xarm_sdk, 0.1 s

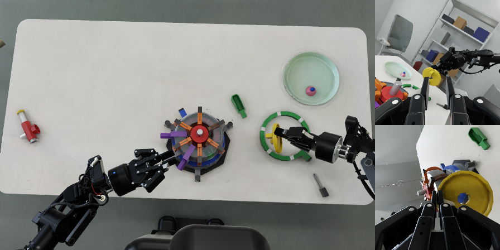R 378 -216 220, 34 83 -44, -20 -39 -90, 5. L 281 80 288, 45 -89 10, -78 -33 53, 25. Camera 140 29 1358, 21 1 -98, 5 -100 0
right.set_servo_cartesian([377.9, -215.8, 220.1, -115.9, 2.1, -23.0])
right.set_gripper_position(50)
left.set_servo_cartesian([281.2, 80.2, 288.5, 79.0, -57.3, 36.2])
left.set_gripper_position(244)

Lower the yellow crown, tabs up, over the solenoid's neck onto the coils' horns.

right.set_servo_cartesian([371.3, -189.4, 228.5, -111.7, 6.2, -22.4])
right.set_gripper_position(0)
left.set_servo_cartesian([281.7, 80.6, 288.5, 79.3, -57.6, 35.7])
left.set_gripper_position(239)
